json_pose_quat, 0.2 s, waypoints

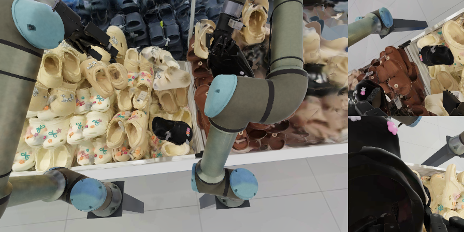R 507 -239 1323, -41 29 -86, -3 94 34, 36. L 345 152 1497, -4 -56 -83, 42 74 -52, 88. Camera -106 -26 1891, 50 -3 -87, -6 -100 -1
{"right": {"position": [0.507, -0.239, 1.323], "rotation": [0.202, 0.050, -0.964, -0.163], "gripper": 0.036}, "left": {"position": [0.345, 0.152, 1.497], "rotation": [0.046, 0.212, 0.932, -0.289], "gripper": 0.088}}

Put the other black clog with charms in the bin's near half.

{"right": {"position": [0.477, -0.112, 1.306], "rotation": [0.209, 0.056, -0.957, -0.195], "gripper": 0.000}, "left": {"position": [0.345, 0.151, 1.497]}}
